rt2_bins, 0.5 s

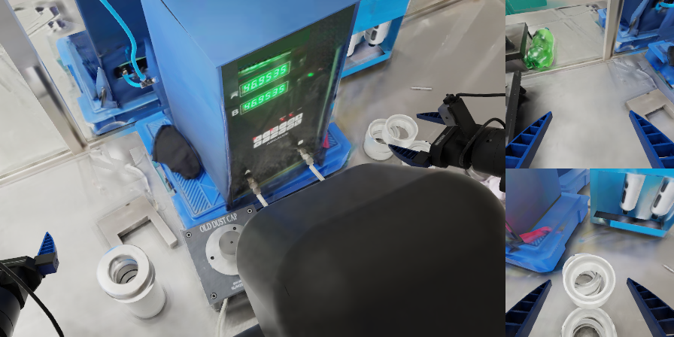R 360 -466 95, 80 29 -52, 34 -94 0, 101. L 444 321 171, 80 -21 -57, -25 -97 0, 102. Camera 15 81 955, 43 -22 -88, -45 -89 0

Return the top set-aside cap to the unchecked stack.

0 136 131 123 128 128 128 0 128 128 128 128 128 128 0
